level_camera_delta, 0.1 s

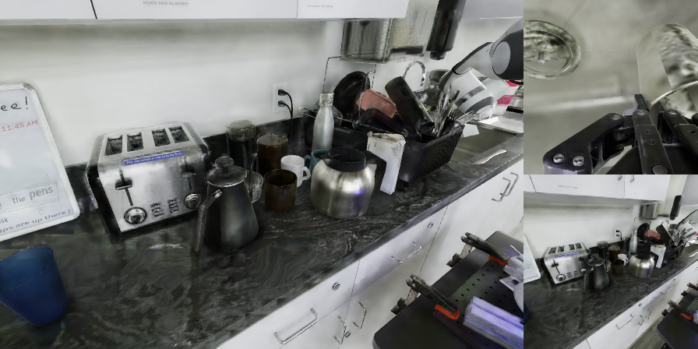R 713 460 1085, -38 82 42, -85 -13 -51, 9. Camera 583, -1 50 87, 100 3 0

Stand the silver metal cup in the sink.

R507529501498499501492
